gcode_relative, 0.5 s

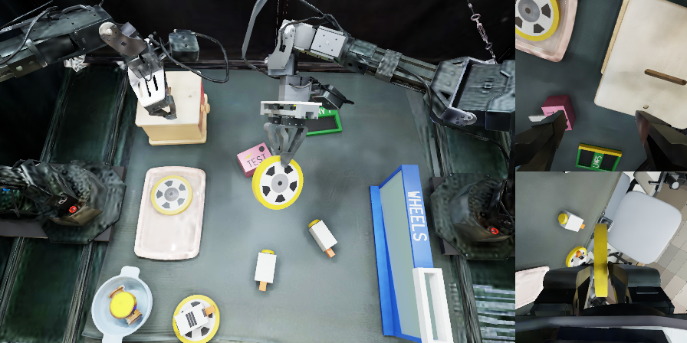R 37 -4 229, -84 0 -54, -49 -43 76, 13. L 176 235 192, 1 -24 -97, 93 35 -8, 61. Camera -201 28 784, 36 2 -93, 4 -100 -1

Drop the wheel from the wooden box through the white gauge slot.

T1 G91 G1 X-33.0 Y-29.8 Z11.4 A0.6 B-8.0 C10.6 S0.0
T2 G91 G1 X-55.6 Y-41.7 Z-17.1 A6.0 B4.6 C11.7 S60.5
